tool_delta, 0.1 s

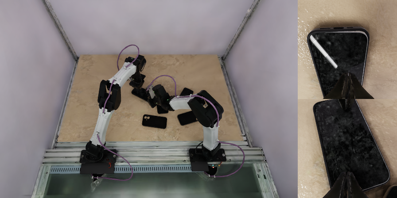R 11 943 539, -49 70 52, 74 1 67, 0. L -54 919 607, 13 99 0, 49 -6 87, 0. Camera 970, 1 87 49, 100 -1 0

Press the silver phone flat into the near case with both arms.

R517520496499501500500 L503512510507498499500
